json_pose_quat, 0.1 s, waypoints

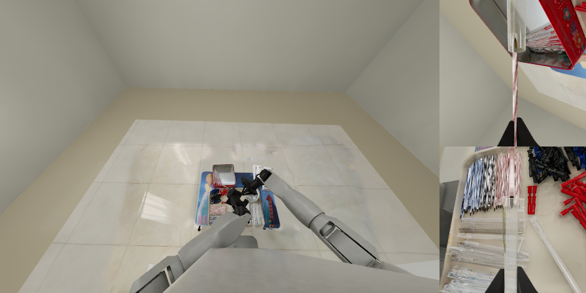R 417 -107 143, -33 64 -69, 92 7 -38, 9. L 426 -10 206, 79 23 -57, -59 53 -61, 2. Base. Camera 158 59 1029, 60 0 -80, 0 -100 0
{"right": {"position": [0.417, -0.107, 0.143], "rotation": [0.379, -0.675, -0.624, -0.106], "gripper": 0.009}, "left": {"position": [0.426, -0.010, 0.206], "rotation": [0.444, -0.469, 0.753, -0.126], "gripper": 0.002}, "base": [0.000, 0.000, 0.000]}

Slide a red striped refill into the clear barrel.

{"right": {"position": [0.418, -0.099, 0.147], "rotation": [0.376, -0.674, -0.627, -0.106], "gripper": 0.000}, "left": {"position": [0.425, -0.010, 0.205], "rotation": [0.443, -0.470, 0.753, -0.126], "gripper": 0.000}, "base": [0.000, 0.000, 0.001]}
